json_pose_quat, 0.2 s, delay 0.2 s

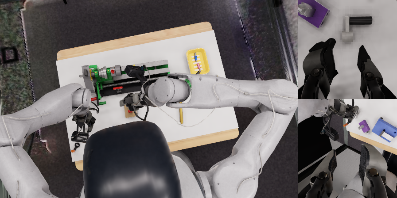R 309 7 298, 7 67 -74, -5 -74 -67, 34. L 279 216 54, -40 11 -91, 30 95 -2, 29. Camera 155 -49 1361, 14 -3 -99, -20 -98 0
{"right": {"position": [0.309, 0.007, 0.298], "rotation": [0.357, -0.933, 0.037, -0.022], "gripper": 0.034}, "left": {"position": [0.279, 0.216, 0.054], "rotation": [0.212, -0.151, -0.965, -0.024], "gripper": 0.029}}

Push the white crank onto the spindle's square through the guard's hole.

{"right": {"position": [0.309, 0.007, 0.299], "rotation": [0.358, -0.933, 0.036, -0.022], "gripper": 0.033}, "left": {"position": [0.276, 0.217, 0.045], "rotation": [0.212, -0.152, -0.965, -0.025], "gripper": 0.030}}
